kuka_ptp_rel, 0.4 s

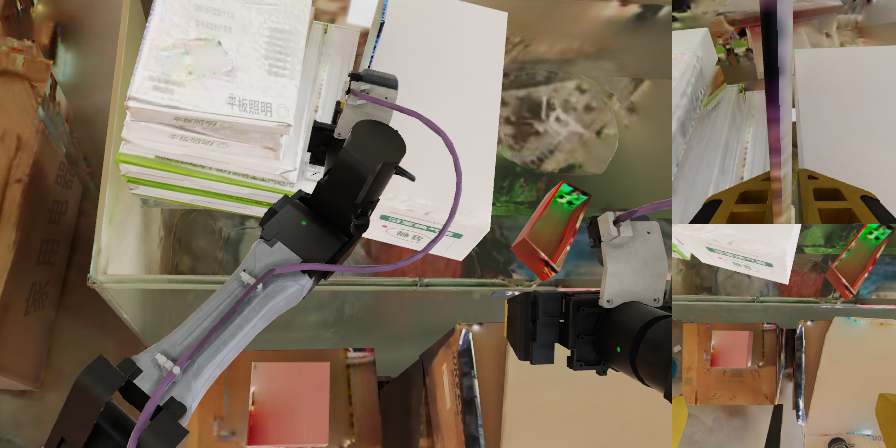R joints -13 78 98 -83 -7 -11, 280 -302 305, 46 2 -89, 1 -100 -2, 93. L joints -41 141 125 -5 -28 -8, 567 -129 199, 93 -19 -32, -21 -98 -4, 4. Camera 148 -8 856, 37 -12 -92, -5 -99 11

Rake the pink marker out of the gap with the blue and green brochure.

L: PTP_REL {A1 0.02, A2 0.24, A3 0.29, A4 0.09, A5 0.05, A6 -0.21}
L: GRIP(0.0)
